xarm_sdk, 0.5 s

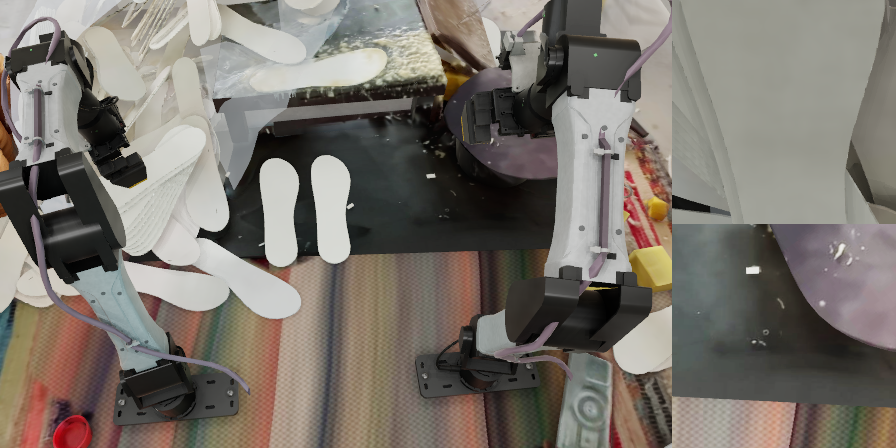R 276 -292 318, 46 0 -89, 1 -100 1, 94. L 391 325 174, 14 -10 -99, 90 43 9, 93. Camera -202 -1 893, 50 -4 -86, -9 -100 -1
right.set_servo_cartesian([275.9, -291.8, 318.5, 179.2, -27.7, 1.0])
right.set_gripper_position(850)
left.set_servo_cartesian([390.6, 325.4, 173.8, 174.9, 8.5, 114.5])
left.set_gripper_position(843)

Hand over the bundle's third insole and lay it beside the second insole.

right.set_servo_cartesian([276.0, -291.8, 318.8, 179.2, -27.8, 1.0])
left.set_servo_cartesian([392.1, 335.3, 149.2, 175.3, 9.3, 118.9])
left.set_gripper_position(850)
